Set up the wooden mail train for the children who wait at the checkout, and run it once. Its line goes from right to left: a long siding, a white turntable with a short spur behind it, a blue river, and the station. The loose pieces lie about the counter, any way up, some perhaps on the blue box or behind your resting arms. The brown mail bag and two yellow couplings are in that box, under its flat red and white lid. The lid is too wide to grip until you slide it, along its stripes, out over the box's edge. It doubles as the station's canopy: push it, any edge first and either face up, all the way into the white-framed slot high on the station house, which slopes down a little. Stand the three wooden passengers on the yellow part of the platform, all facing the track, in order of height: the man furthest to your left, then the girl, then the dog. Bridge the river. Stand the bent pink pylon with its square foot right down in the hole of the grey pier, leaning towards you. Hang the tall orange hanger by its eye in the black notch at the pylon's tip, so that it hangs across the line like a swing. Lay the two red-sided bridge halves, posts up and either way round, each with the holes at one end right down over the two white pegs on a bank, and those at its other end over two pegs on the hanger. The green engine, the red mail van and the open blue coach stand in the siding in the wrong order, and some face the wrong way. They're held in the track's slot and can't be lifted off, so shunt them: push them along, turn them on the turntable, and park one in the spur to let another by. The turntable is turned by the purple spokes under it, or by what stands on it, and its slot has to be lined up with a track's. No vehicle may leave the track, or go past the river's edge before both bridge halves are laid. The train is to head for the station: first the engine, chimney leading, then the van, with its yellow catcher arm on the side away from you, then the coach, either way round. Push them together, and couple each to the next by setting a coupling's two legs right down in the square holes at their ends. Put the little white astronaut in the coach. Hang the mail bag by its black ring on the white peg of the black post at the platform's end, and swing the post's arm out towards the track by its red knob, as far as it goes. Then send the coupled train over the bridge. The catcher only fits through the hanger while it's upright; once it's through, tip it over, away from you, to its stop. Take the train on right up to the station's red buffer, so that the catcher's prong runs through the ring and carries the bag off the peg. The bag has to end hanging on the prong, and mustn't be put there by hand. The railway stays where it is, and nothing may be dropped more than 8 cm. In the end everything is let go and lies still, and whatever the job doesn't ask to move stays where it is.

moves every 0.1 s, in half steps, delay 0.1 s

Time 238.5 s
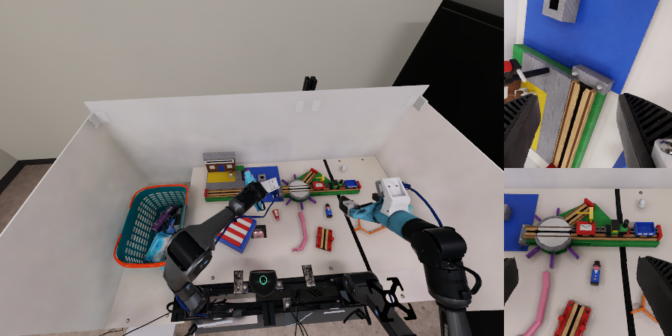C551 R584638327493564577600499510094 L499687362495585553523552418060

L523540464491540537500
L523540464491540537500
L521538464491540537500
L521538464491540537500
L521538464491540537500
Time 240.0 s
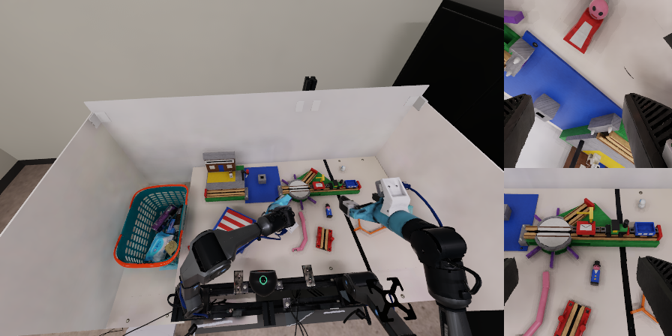C551 R584638327493564577600499510094 L519699346491584554424530442068

L522526470495540536505
L512520477498526526500
L510518479498522526500
L508518481498520524500
L508518481496522526500
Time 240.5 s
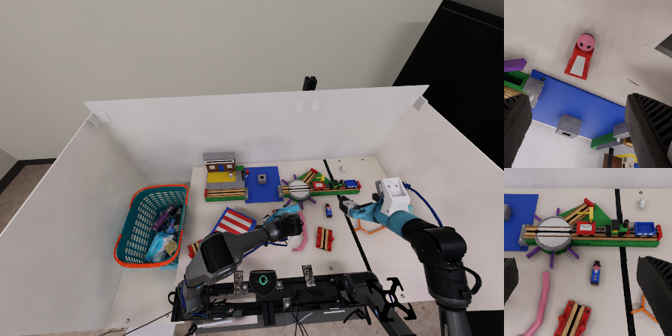C551 R584638327493564577600499510094 L524702343491583555411518458072

L501516484496516520500
L499514486497514518500
L499516484497512518500
L501516484498514520500
L501516482498516520500
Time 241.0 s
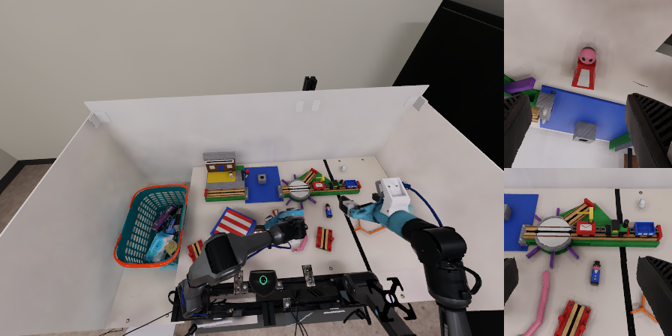C551 R584638327493564577600499510094 L528703341491583555405509471072

L501516484498516520500
L497514488499510516500
L493512491499504512500
L489510493499500510500
L489508493499498510500
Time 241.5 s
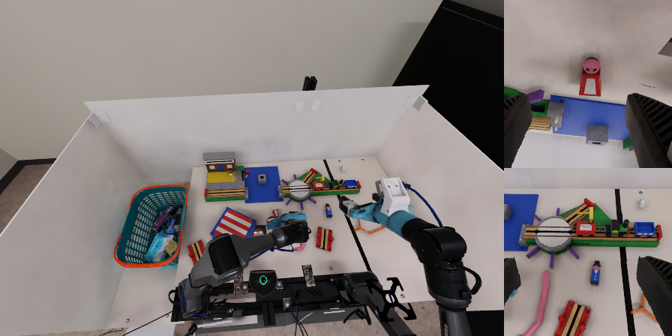C551 R584638327493564577600499510094 L529704340491583556403504478072

L489508493499498510500
L489508493497500508500
L491508493498500506500
L492506495
L492504495
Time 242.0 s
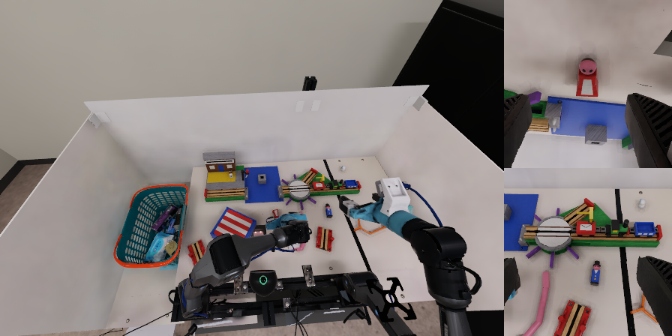C551 R584638327493564577600499510094 L528704339488582555403501478072

L494504498
L496504498
L498504498
L496504498
L498504498
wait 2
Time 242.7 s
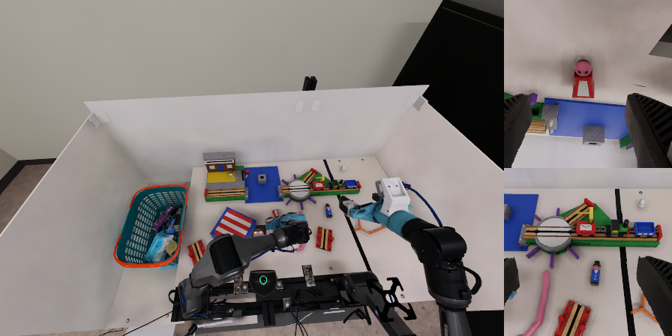C551 R584638327493564577600499510094 L528705339487583555403500477072

hold
L497516514498496500481
L492530527496494500482
L491546537494494500481
L494550546496494498489
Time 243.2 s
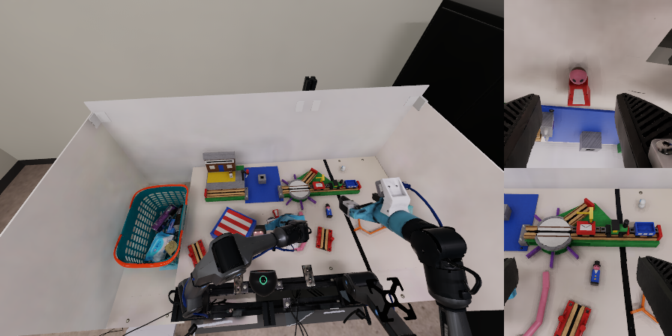C551 R584638327493564577600499510094 L525710341484584552403497475051

L503540542498498496494
L507530537500500494500
L510512525503502492500
L513500519503502492500
L511498513
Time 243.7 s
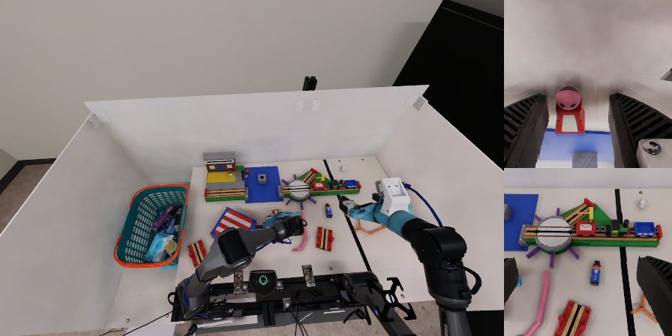C551 R584638327493564577600499510094 L524717345483585550404497473045

L509498511
L507498511502500496462
L507498511502500496462
L507498509502500496476
L508498507502500498490
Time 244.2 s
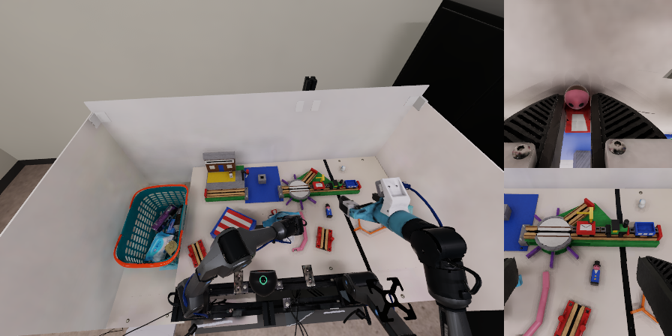C551 R584638327493564577600499510094 L524716346484585551404497474018

L506498504502500498490
L504498502502500500490
L502480502
L500462502
L500446500
